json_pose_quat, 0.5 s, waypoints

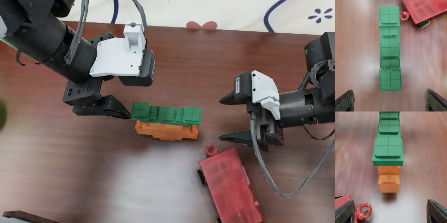R 234 -80 111, 2 85 -53, 100 -2 0, 70. L 242 93 182, -4 -51 -86, -100 5 2, 69. Camera 54 4 566, 39 5 -92, 6 -100 -3
{"right": {"position": [0.234, -0.080, 0.111], "rotation": [0.339, -0.624, -0.613, -0.347], "gripper": 0.070}, "left": {"position": [0.242, 0.093, 0.182], "rotation": [0.200, 0.666, -0.696, 0.179], "gripper": 0.069}}

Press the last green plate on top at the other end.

{"done": true}
